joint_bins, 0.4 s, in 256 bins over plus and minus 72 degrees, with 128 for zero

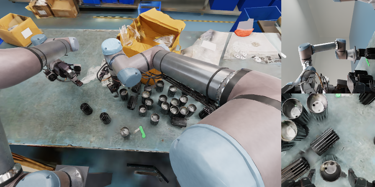R joints 125 -60 87 -116 -90 -2, 468 135 96, -1 1 -100, -60 80 1, 66. L joints 97 -42 72 -18 -136 100, 457 347 199, -57 -81 16, -9 -13 -99, 66. Camera 72 -1 750, 50 4 -87, 5 -100 -2

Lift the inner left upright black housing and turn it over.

128 129 130 125 128 128 76 128 128 128 128 128 128 191
